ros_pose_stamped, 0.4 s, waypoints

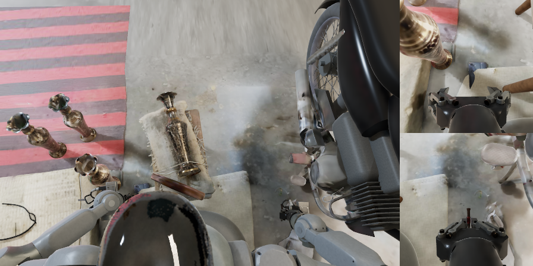R 201 -437 217, 34 0 -94, -3 -100 -1, 8. L 284 277 171, 23 2 -97, 12 -99 1, 96. Camera 43 -43 1472, 40 -3 -92, -3 -100 1
right_pose: {position: {x: 0.2010, y: -0.4371, z: 0.2167}, orientation: {x: -0.985, y: 0.015, z: -0.172, w: 0.001}}
right_gripper: {position: 0.0081}
left_pose: {position: {x: 0.2843, y: 0.2768, z: 0.1707}, orientation: {x: -0.991, y: -0.058, z: -0.118, w: 0.003}}
left_gripper: {position: 0.0959}

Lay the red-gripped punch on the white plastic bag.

right_pose: {position: {x: 0.1182, y: -0.4948, z: 0.1706}, orientation: {x: -0.984, y: 0.025, z: -0.176, w: -0.003}}
right_gripper: {position: 0.0000}
left_pose: {position: {x: 0.2928, y: 0.2333, z: 0.0769}, orientation: {x: -0.992, y: -0.068, z: -0.105, w: 0.005}}
left_gripper: {position: 0.0966}
